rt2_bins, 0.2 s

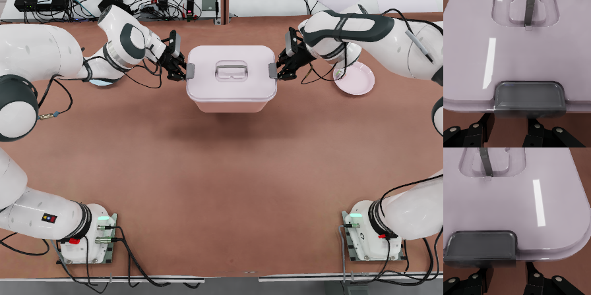R 537 -185 186, 3 59 -81, 100 -1 2, 43. L 539 150 184, -1 -59 -81, -100 2 -1, 44. Camera -93 18 1044, 35 0 -94, -1 -100 -1

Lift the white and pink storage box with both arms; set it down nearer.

0 128 128 128 128 128 128 133 128 128 128 128 128 128 132
